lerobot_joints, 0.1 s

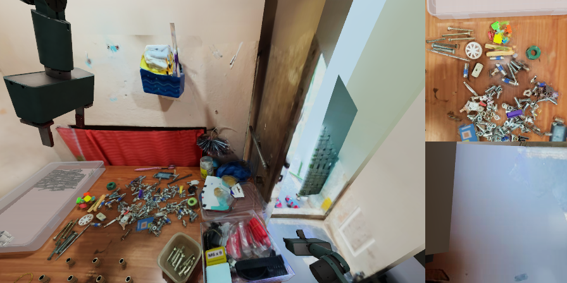R joints 118 -88 72 76 -9 -52 -158, 598 -408 -308, 58 -2 -81, 0 -100 2, 86. L joints -92 97 93 -67 16 -97 93, 580 374 315, 0 40 -92, 100 0 0, 86. Base. Head 0 32. Camera 252 0 489, 85 0 -53, 0 -100 0
{"right_j1.pos": 118.1, "right_j2.pos": -88.3, "right_j3.pos": 72.3, "right_j4.pos": 75.5, "right_j5.pos": -8.6, "right_j6.pos": -51.8, "right_j7.pos": -158.1, "right_grip.pos": 100, "left_j1.pos": -91.5, "left_j2.pos": 96.5, "left_j3.pos": 93.5, "left_j4.pos": -66.9, "left_j5.pos": 16.4, "left_j6.pos": -96.6, "left_j7.pos": 93.5, "left_grip.pos": 100, "forward.pos": 0.0, "left.pos": 0.0, "turn_left.pos": 0.0, "pan.pos": 0.0, "tilt.pos": 32.4}

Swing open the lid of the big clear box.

{"right_j1.pos": 118.1, "right_j2.pos": -88.3, "right_j3.pos": 72.3, "right_j4.pos": 75.5, "right_j5.pos": -8.6, "right_j6.pos": -51.8, "right_j7.pos": -158.1, "right_grip.pos": 100, "left_j1.pos": -91.5, "left_j2.pos": 96.5, "left_j3.pos": 93.5, "left_j4.pos": -66.9, "left_j5.pos": 16.4, "left_j6.pos": -96.6, "left_j7.pos": 93.5, "left_grip.pos": 100, "forward.pos": 8.9, "left.pos": 3.0, "turn_left.pos": -0.7, "pan.pos": 0.0, "tilt.pos": 32.4}
